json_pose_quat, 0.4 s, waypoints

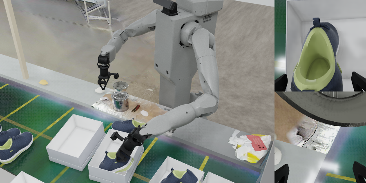R 464 -239 171, 4 2 -100, 68 73 4, 89. L 708 401 166, 30 -43 -85, -81 -58 1, 89. Camera 1258 1398 1351, -45 -69 -56, -84 55 0
{"right": {"position": [0.464, -0.239, 0.171], "rotation": [0.013, 0.365, 0.931, 0.015], "gripper": 0.089}, "left": {"position": [0.708, 0.401, 0.166], "rotation": [0.126, 0.856, -0.441, 0.238], "gripper": 0.089}}

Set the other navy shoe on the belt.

{"right": {"position": [0.465, -0.239, 0.171]}, "left": {"position": [0.711, 0.396, 0.151], "rotation": [0.122, 0.856, -0.443, 0.237], "gripper": 0.090}}
